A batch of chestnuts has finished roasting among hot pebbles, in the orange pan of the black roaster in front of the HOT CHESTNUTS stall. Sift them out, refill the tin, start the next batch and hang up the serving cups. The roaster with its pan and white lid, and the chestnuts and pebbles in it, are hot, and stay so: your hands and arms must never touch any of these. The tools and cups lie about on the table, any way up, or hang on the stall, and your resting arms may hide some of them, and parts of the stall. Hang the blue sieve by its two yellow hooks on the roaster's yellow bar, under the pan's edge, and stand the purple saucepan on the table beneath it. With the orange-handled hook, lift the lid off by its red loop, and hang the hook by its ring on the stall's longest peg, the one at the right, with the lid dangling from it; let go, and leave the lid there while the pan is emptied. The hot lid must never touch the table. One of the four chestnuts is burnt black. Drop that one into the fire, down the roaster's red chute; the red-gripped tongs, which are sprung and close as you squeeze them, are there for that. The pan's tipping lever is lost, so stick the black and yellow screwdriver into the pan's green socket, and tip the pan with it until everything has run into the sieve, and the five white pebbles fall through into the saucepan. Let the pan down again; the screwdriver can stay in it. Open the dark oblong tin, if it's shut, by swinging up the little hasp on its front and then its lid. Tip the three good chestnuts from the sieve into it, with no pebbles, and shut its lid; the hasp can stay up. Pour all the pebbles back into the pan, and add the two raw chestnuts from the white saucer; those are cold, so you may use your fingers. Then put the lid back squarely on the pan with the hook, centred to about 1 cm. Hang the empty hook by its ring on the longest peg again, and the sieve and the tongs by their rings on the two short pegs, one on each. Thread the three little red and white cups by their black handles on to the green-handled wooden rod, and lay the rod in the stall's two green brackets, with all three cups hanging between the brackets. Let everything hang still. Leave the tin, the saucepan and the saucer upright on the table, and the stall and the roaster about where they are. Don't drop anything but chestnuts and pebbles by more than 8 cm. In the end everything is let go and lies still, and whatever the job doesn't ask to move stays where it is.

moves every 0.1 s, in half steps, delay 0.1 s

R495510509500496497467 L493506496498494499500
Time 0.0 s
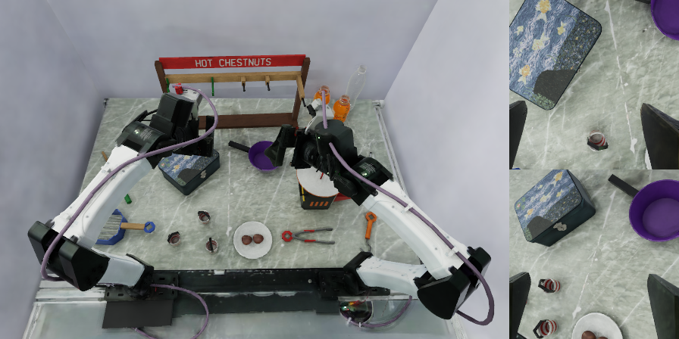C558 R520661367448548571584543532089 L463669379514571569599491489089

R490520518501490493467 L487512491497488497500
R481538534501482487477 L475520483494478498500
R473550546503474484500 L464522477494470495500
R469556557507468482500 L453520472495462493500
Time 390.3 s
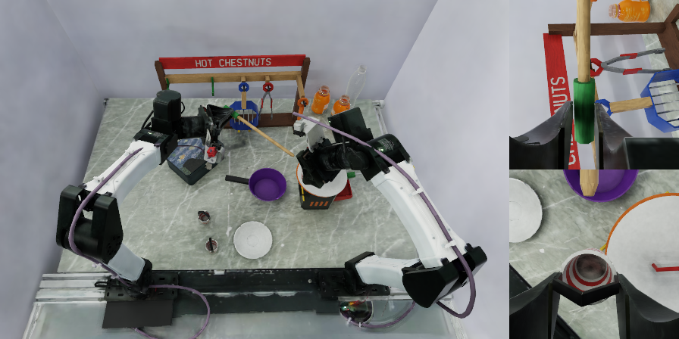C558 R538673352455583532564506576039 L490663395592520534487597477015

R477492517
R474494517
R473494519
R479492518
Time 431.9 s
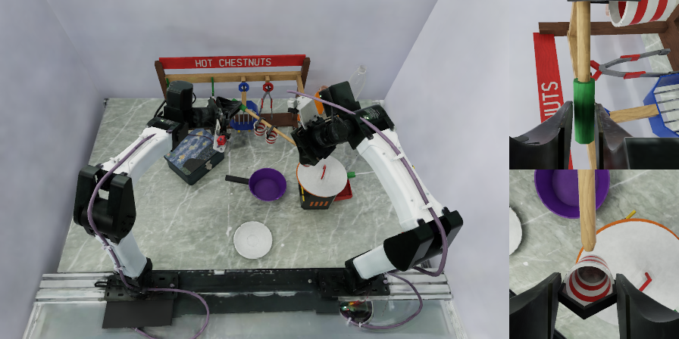C558 R537672367461587531569505573040 L495666405592522532486596475015

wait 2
R495502506
R489500512
R484502518
R483502520
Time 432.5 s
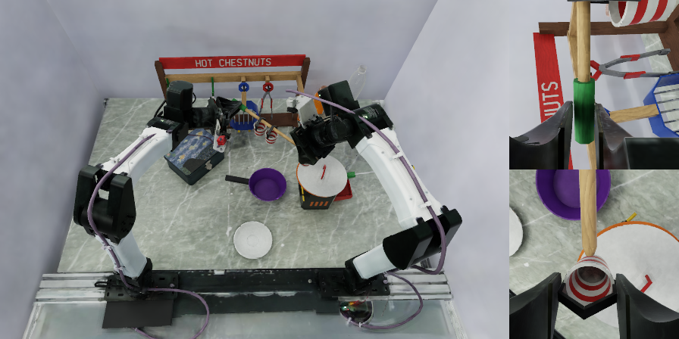C558 R536672368460586531568505573040 L495666405592522532486596475015

R483500520
R483498520
R484498521
R484500521501504498490
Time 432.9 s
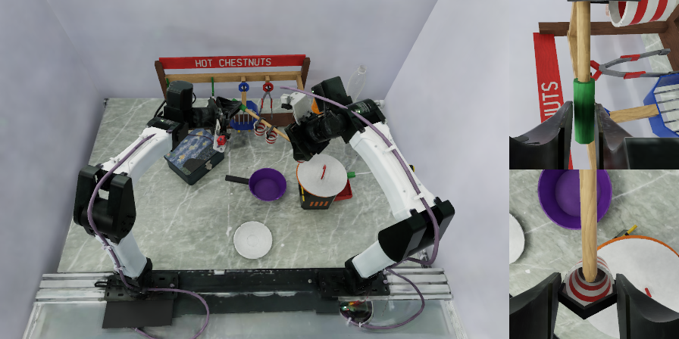C558 R533672371459586530567506574040 L495666405592522532486596475015

R480502525
R474500530
R470500535
R471502536
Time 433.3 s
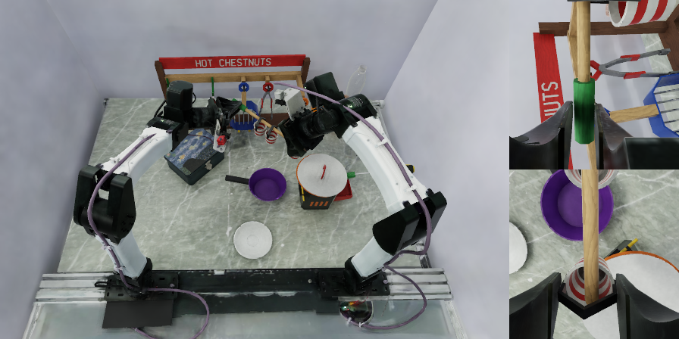C558 R529672374459586530567507574040 L495666405592522532486596475015

R478502531503504497490
R485502527503504497490
R489502522503504497490
R489502519503504497490
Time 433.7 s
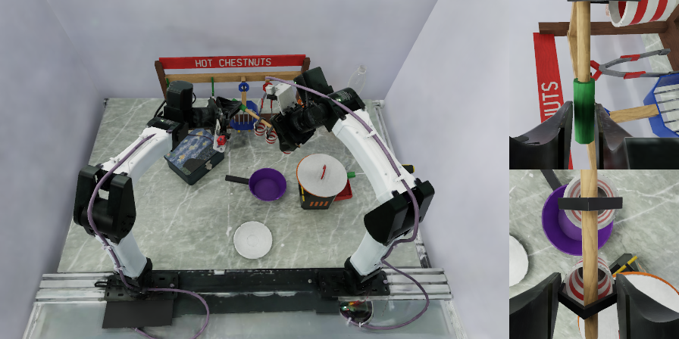C558 R524672378459586529567507574040 L495666405592522532486596475015

R491502516503504497490
R493506515
R494506516
R493506518
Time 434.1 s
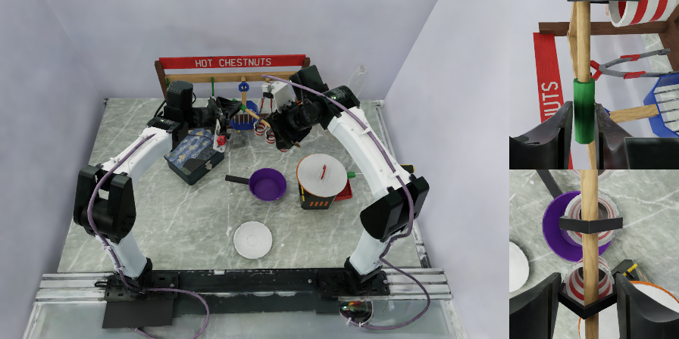C558 R522673380459586529567507573040 L495666405592522532486596475015

R495506514
R499504510
R503502505
R505500504
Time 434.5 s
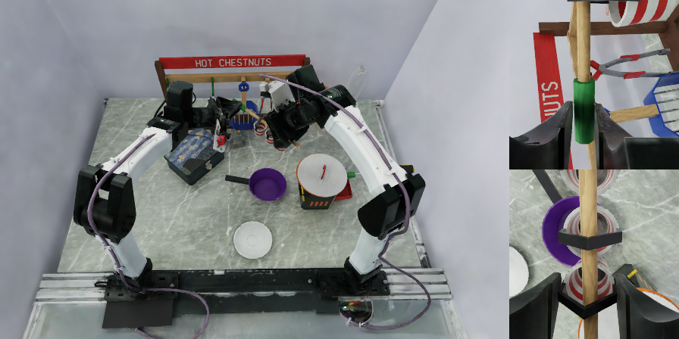C558 R521673381459586530568507573040 L495666405592522532486596475015

R505500504
R505500504
R503500503
hold
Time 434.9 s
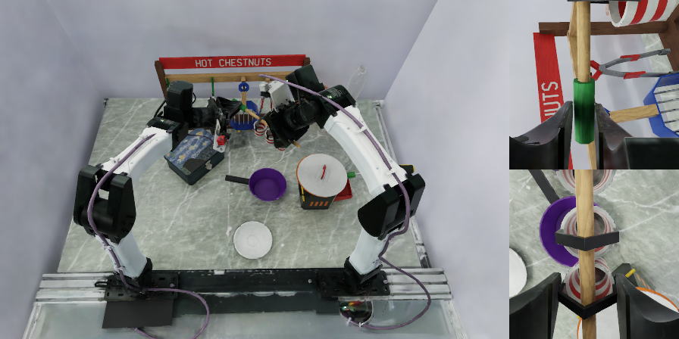C558 R521674382460586531568506573040 L495666405592522532486596475015

hold
hold
hold
R502502494497498497525
